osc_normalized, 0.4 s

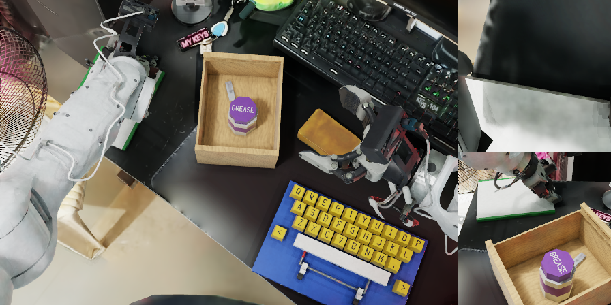R 458 -80 306, 37 92 -10, 93 -38 0, 105. L 633 278 23, 61 17 -77, -9 -96 -28, 67. Camera 186 4 1079, 25 4 -97, 17 -98 0

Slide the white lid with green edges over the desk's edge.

[0.000, 0.000, 0.000, 0.000, 0.000, 0.000, -0.75, -0.006, 0.013, -0.032, 0.000, 0.000, 0.000, -0.13]
